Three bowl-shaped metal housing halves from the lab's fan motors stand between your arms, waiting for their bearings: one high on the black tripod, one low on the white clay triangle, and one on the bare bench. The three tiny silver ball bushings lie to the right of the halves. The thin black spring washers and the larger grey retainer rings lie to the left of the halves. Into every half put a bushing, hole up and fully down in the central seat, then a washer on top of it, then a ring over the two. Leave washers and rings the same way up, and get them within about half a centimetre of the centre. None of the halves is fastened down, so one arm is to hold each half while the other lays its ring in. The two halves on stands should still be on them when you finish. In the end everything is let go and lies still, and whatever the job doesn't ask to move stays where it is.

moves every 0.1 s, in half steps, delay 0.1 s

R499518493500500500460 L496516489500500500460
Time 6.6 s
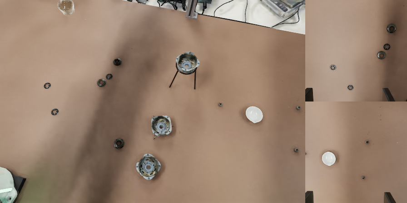C567 R642581315492600497597507476087e624521201 L423594371493599491598505478088e373523271

R498536486500500500460 L491530481500502500460
R496572471501500498460 L483562461501504498460
R492602456501500498463 L476584442504506497468
R489632435502500496479 L462608416504508495482
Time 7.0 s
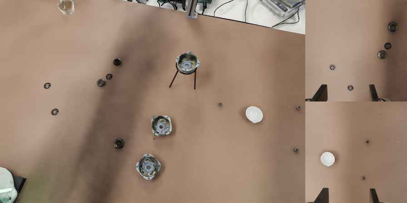C567 R642591314492600496597507475041e623520199 L422604369493599490597505476043e372522268

R485652418504498495487 L453622394507510494493
R482662407505498494500 L443630381507512494500
R482666401505496494500 L439634376510514494500
R483664399504496491500 L439634376510514494500
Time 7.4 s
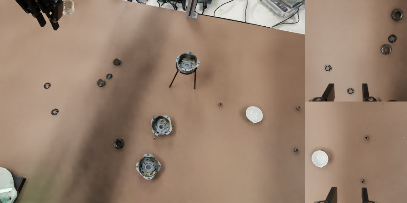C567 R640613306492600497596507474033e622519194 L418623357494599491596503471039e371520260

R486662403504496491500 L440634379511514492500
R487662405504496491500 L441634382511514492500
R487660410504496491500 L444632383511516492500
R486658412504496491500 L448630385510516494500
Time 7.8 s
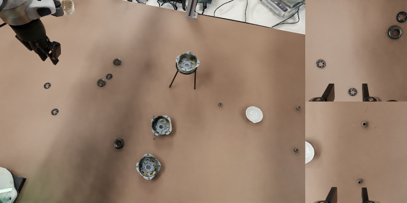C567 R638640294495600497597504475033e622519191 L411646341496600494593502464039e370518252

R486658416504496491500 L453628389510514494500
R488650426503498493500 L456616400510512494500
R489642433503498493500 L461606409508510493500
R492620447 L469588426507508494500
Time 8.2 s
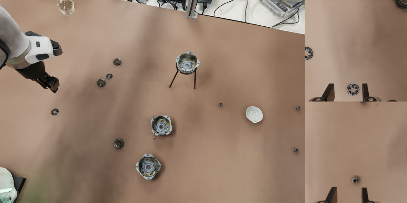C567 R636663282498600499597502476033e622520195 L404666326498600498591501458039e370518251

R493602459 L477576441504506495500
R493572472 L486558458502504496500
R493550481 L494546471
R494526490 L501528485
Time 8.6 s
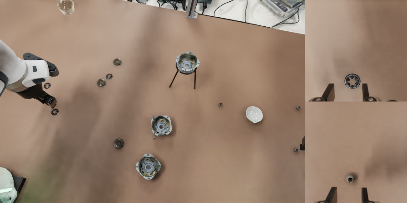C567 R636677277499600499597501477033e623522203 L400676318499600499590500456039e371519254

R495510496 L503514493
R495500497 L503506499
R496498498
R496498498
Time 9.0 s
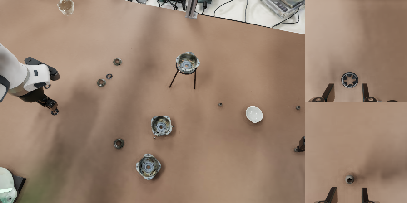C567 R636678276499600499597501477033e624522205 L400678317499600499590500456039e371519256

R496498498
R495498496
R495498496
R497498496
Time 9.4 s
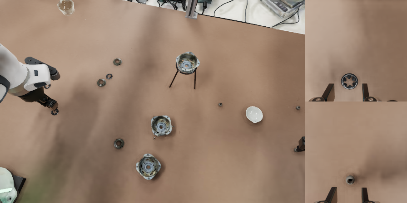C567 R635678276500600500597500477033e624522205 L401678318500600500590500456039e371519256

R499496497 L497502496
R501496498
R501494498
R500494500
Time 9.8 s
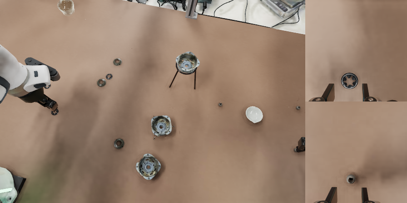C567 R635678276500600500597500477033e624522205 L400678317500600500589500455039e371519256

R500494500
R501496498
hold
hold
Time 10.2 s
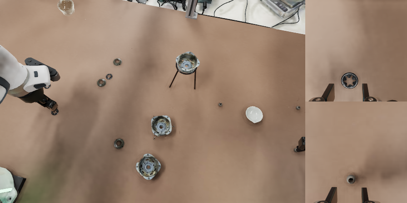C567 R635678276500600500597500477033e624522205 L400678317500600500589500455039e371519256

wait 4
R501512507
R505526513
R505526513
R504536515
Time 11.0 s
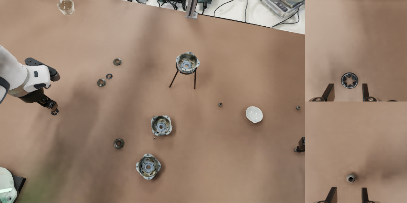C567 R635678276500600500597500477033e624522205 L400678317500600500589500455039e371519256

R504542515
R505546518
R505546518
R505540518
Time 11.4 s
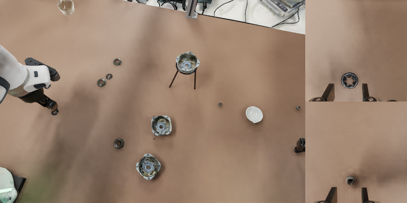C567 R635681276500600500597500477033e624523208 L400678317500600500589500455039e371519256

R505538518
R505536518
R505534518
R505532518
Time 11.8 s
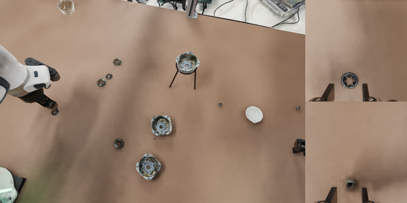C567 R635684276500600500597500477033e625525211 L400678317500600500589500455039e371519256

R505530518
R506526516
R504522515
R504520515
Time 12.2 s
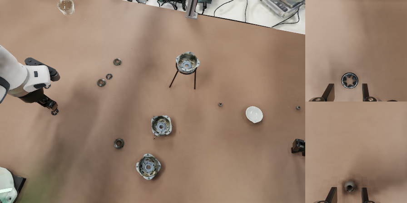C567 R635686276500600500597500477033e625525213 L400678317500600500589500455039e371519256

R504518515
R504518515
R505518513
R505516509
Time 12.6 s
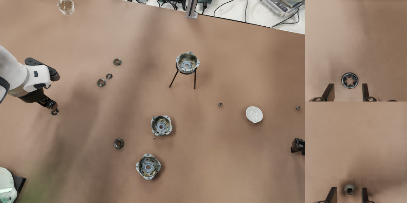C567 R635687278500600500597500477033e625526215 L400678317500600500589500455039e371519256

R502510505
R502504501
R503496499
R502494496
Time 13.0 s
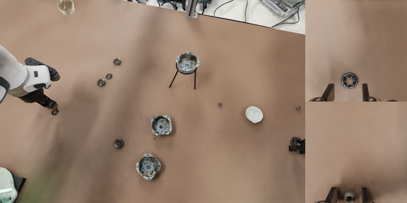C567 R636688279500600500597500477033e626527217 L400678317500600500589500455039e371519256

R502496496
R502496496
R502496496
R502496496
R502496496
R502496496
R500496496
R499496497
R499496497
R499496497
R499496497
R499496497
R499496497
R499496497
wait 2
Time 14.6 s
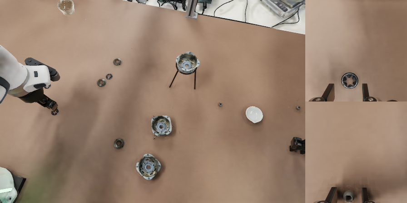C567 R636688279500600500597500476033e626527217 L400678317500600500589500455039e371519256

hold
hold
hold
R500502500498500499466
R500502500498500499466
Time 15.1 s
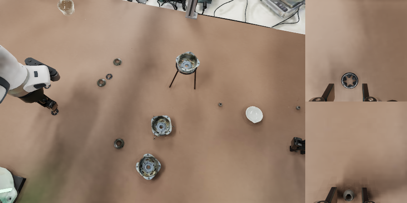C567 R636688278500600500597500477033e626527216 L400678317500600500589500455039e371519256

R500502500498500499467
R500502500500502500483
R500502500500502500486
R500502500500502500486
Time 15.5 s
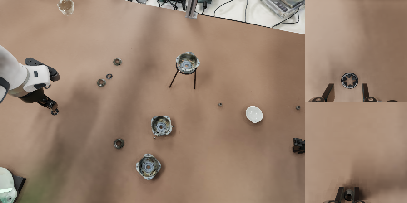C567 R636688278500600500597500477014e626527216 L400678317500600500589500455039e371519256

R498502499500502500486
R497502501
hold
hold
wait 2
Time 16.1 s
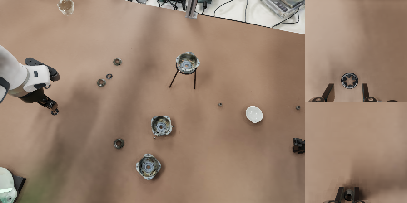C567 R636688278500600500597500476014e625527216 L400678317500600500589500455039e371519256

hold
R500482500
R500460500
R471432495
R442406492
R389406483
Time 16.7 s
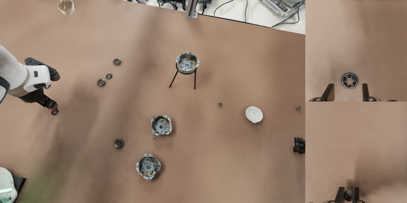C567 R632681278500600499597500476014e623524209 L400678317500600500589500455039e371519256

R348414471
R320436460
R313454456
R315468457
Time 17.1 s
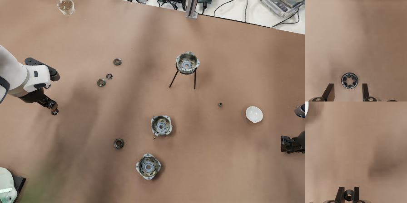C567 R605672274501600500597499477014e617520198 L400678317500600500589500455039e371519256

R317474461
R318476465
R316474469
R313472474
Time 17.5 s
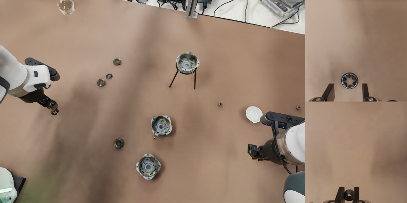C567 R581670268502600500597498477014e612520194 L400678317500600500589500455039e371519256

R309472479
R306474480
R304480481
R303488482
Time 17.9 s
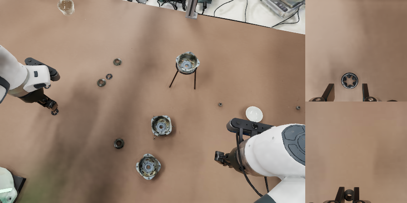C567 R554665262501600502597499476014e607520194 L400678317500600500589500455039e371519256

R299494485
R297500484494500504490
R295504485494500504490
R306512486492500503490
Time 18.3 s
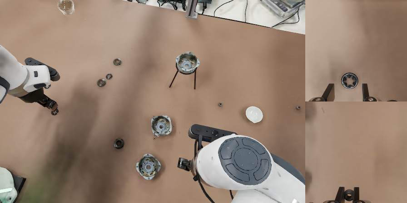C567 R527662258501600503597500476014e601523200 L400678317500600500589500455039e371519256

R315518488493500501490
R341526491495500502490
R363530495
R398532501
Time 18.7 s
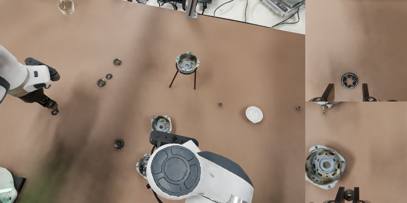C567 R503664254501600502597500476014e592529210 L400678317500600500589500455039e371519256

R426530507
R454520514
R471512515
R482506514
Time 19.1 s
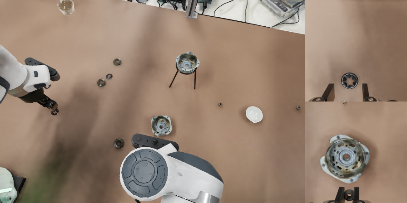C567 R496667253500600500597500476014e587533214 L400678317500600500589500455039e371519256

R486504511
R487502509
R488504507
R491506505
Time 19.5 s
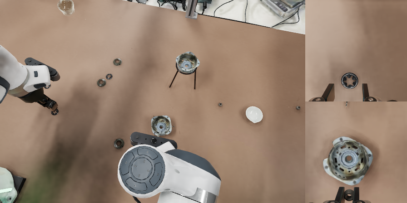C567 R495667254500600501597500476014e586534215 L400678317500600500589500455039e371519256

R493506501
R497504501
hold
hold
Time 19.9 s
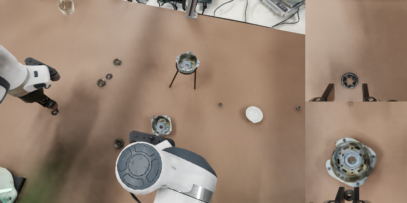C567 R494668255500600500597500476014e586535216 L400678317500600500589500455039e371519256

R501496498
R503496499
R503496499
R503496499
R503496499
R503496499
R503496499
R503496499
R503496499
R503496499
R503496499
R504498497
hold
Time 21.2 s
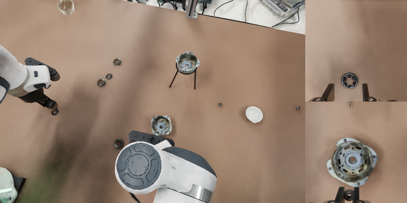C567 R494667255500600500597500476014e586535216 L400678317500600500589500455039e371519256

hold
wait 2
L497508496
L494518493
L494532493
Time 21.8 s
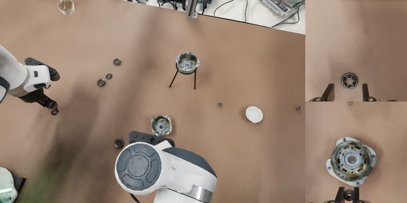C567 R494667255500600500597500476014e586535216 L400678317499600500589500455039e371519257

L494548490
L494558493
L496566494
L500560496496500494500
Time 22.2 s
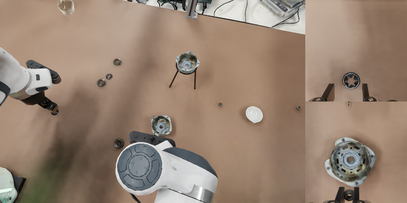C567 R495667255500600500597500476014e586535216 L399682317497600501589504454039e371520261

L504554497497500492500
L506540501497500492500
L510528502498498495500
L512520503
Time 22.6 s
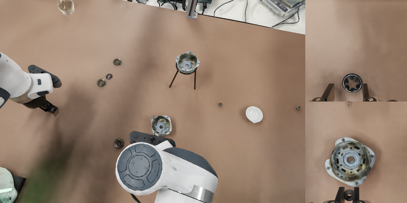C567 R495667255500600500597500476014e586535216 L398686316498600500589502455039e371522268

L514516502
R500506513 L513516501
R503514526 L512516499
R505532536 L511516501
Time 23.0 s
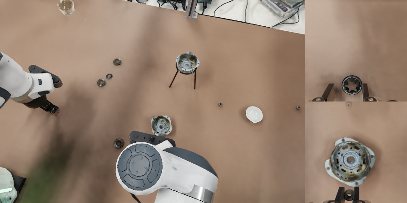C567 R495667256500600500597500475014e586535217 L399687316498600500589502455039e371522270

R506550545 L509514500
R503568541 L506510501
R497576534 L502506501
R493570525
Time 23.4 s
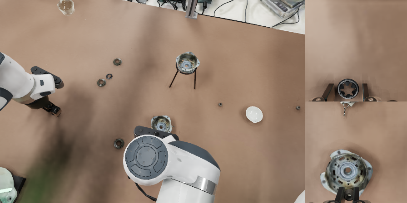C567 R498672260500600501597500474014e586537219 L400689316500600499589500455039e371523273

R488560521
R484550519
R483542518
R483538517
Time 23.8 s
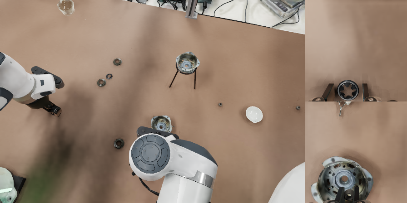C567 R498679261500600499597500475014e584540223 L399689316500600500589500455039e371524273

R484532515
R484532515
R484532515 L498498499
R485532513 L498500499
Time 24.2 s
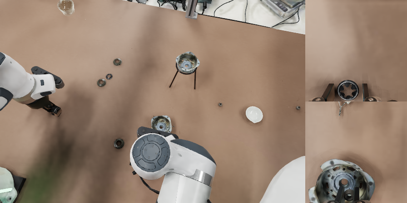C567 R498681261500600499597500475014e583541224 L399689316500600500589500455039e371524273

R485528513
R483526512
R483522512
R485520513
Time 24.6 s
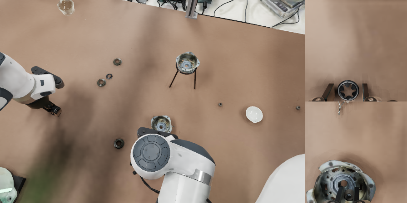C567 R498682261500600499597500475014e583542224 L399689316500600500589500455039e371524273

R485520513 L499502497
R485520513
R486520511
R488516507 L499504497
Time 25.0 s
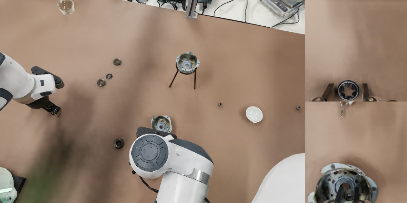C567 R497684262500600500597500476014e582543225 L399689316499600500589500455039e371524273

R494510504 L499504497
R499502502 L499504497
R502498501 L499504497
R504494500 L499504497
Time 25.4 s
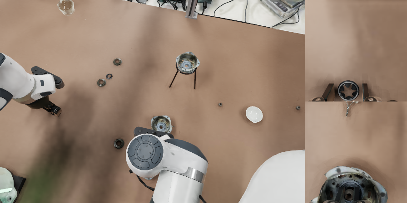C567 R496686263500600500597500476014e580545226 L399689316499600500589501455039e371524273

R504494500 L499504497
R505494498 L499504497
R505494498 L499504497
R505494498 L499504497
R505494498 L499504497
R505494498 L499504497
R505496498 L499504497
R505496498 L499504497
R506498496 L499504497
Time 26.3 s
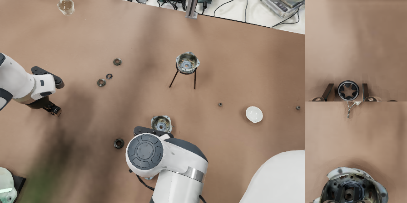C567 R495685263500600500597500476014e580545225 L399689316499600500589501455039e371524273

R506500496 L499504497
R506500496 L499504497
L499504497
L499504497
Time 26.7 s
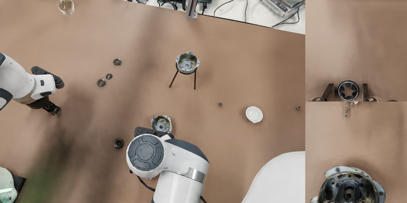C567 R496685262500600500597500476014e580544225 L399689316499600500589501455039e371524273

L499504497
L499504497
L499504497
L499504497
L499504497
L499504497
L499504497
R496500498 L499504497
L499504497
R496500500 L499504497
L499504497
L499504497
L499504497
L499504497
L499504497
L499504497
L499504497
L499504497
L499504497
L499504497
L499504497
L499504497
L499504497
L499504497
L499504497
L499504497
L499504497
L499504497
L499504497
L499504497
R500502500498498499514 L499502497498500499461
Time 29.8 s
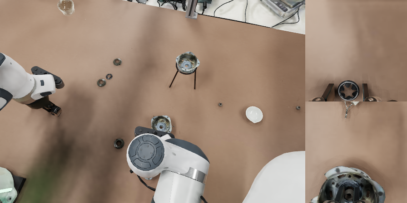C567 R496685263500600500597500476014e580544225 L399689316499600500589501455039e371524273

R500502500498498499507 L499500497498500499461
R500502500498498499507 L499500497498500499463
L494494495497498501472
L493476497497498501472
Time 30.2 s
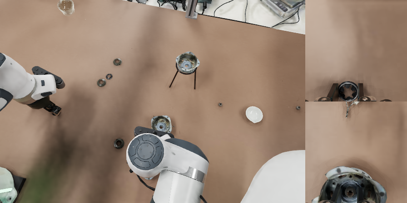C567 R496685263500600500597500476020e580544226 L400689317500600501589500454028e371523273

L494458495497498501472
R505486498 L510430483499506502490
R506474496 L524404472501514503490
R506452496 L560398447505524504490
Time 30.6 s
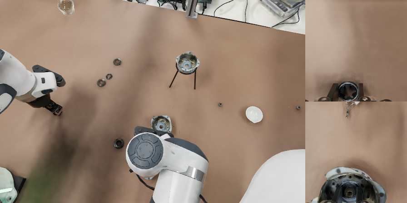C567 R496685263500600499597500477020e581544226 L404685316502600497589497455028e372522266

R508430497 L591402424506530505490
R531414514 L618420403505536503490
R554404532 L629438395504540502490
R596424563 L632454394502540501490
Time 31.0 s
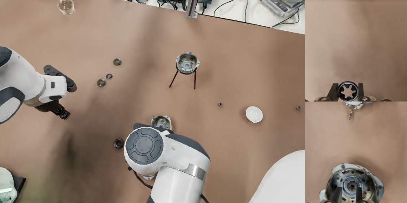C567 R496676265500600498597500477020e584541224 L421674304500600500579499439028e374519249

R631446584 L637462396499542502490
R655476597 L644466400497544501490
R664494602 L650466402497544501490
R661504600502502501513 L654470402497546501490
